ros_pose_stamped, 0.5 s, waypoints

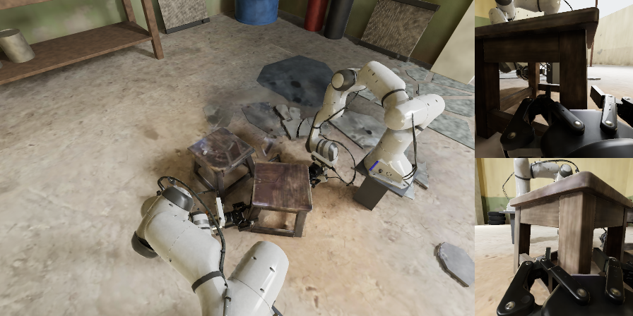R 250 -186 147, 3 99 15, 100 -3 0, 77. L 291 106 142, -51 -85 15, -86 51 2, 75. Camera -89 596 1214, 48 -47 -74, -69 -72 0
right_pose: {position: {x: 0.2501, y: -0.1862, z: 0.1467}, orientation: {x: -0.468, y: -0.454, z: -0.542, w: 0.529}}
right_gripper: {position: 0.0771}
left_pose: {position: {x: 0.2910, y: 0.1062, z: 0.1423}, orientation: {x: 0.328, y: -0.565, z: 0.368, w: 0.661}}
left_gripper: {position: 0.0754}

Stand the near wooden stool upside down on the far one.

right_pose: {position: {x: 0.2503, y: -0.1824, z: 0.1402}, orientation: {x: -0.477, y: -0.458, z: -0.540, w: 0.520}}
right_gripper: {position: 0.0183}
left_pose: {position: {x: 0.2873, y: 0.1060, z: 0.1420}, orientation: {x: 0.325, y: -0.576, z: 0.368, w: 0.654}}
left_gripper: {position: 0.0129}
